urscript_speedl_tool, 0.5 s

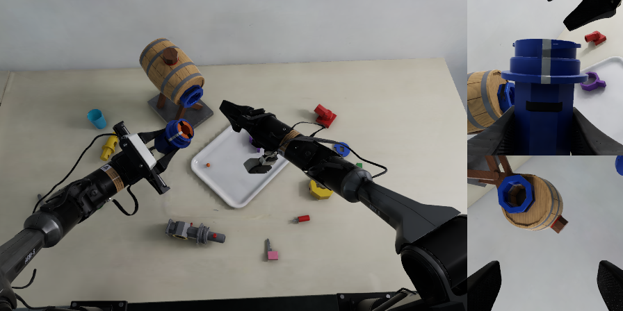R 6 609 404, -71 20 67, -53 -78 -33, 82. L -141 632 343, 64 29 71, 54 49 -68, 41. Camera 857, 0 90 44, 100 0 0

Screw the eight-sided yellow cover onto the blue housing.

speedl(in_tool([-0.008, -0.083, -0.044, 0.36, -0.07, 0.35]), a=5) # right
rq_move(46) # right
speedl(in_tool([0.065, 0.084, -0.019, -0.24, 0.17, 0.36]), a=5) # left
rq_move(183) # left
